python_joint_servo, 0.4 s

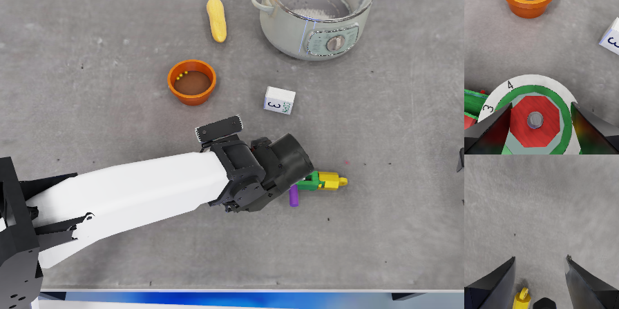R joints -17 64 58 -59 -4 66, 251 -363 158, 39 -7 -92, -91 -16 -37, 42. L joints -60 110 84 -46 -41 -74, 315 1 101, 64 14 -75, 33 -94 10, 53. Camera 4 -1 706, 46 0 -89, 3 -100 2
right.servo_j([-0.289, 1.112, 1.020, -1.028, -0.062, 1.143])
right.gripper.move(0.042)
left.servo_j([-1.042, 1.928, 1.468, -0.795, -0.707, -1.289])
left.gripper.move(0.053)

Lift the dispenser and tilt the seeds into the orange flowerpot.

right.servo_j([-0.174, 1.164, 1.040, -1.029, -0.032, 1.269])
right.gripper.move(0.043)
left.servo_j([-1.073, 1.918, 1.489, -0.881, -0.736, -1.313])
left.gripper.move(0.054)
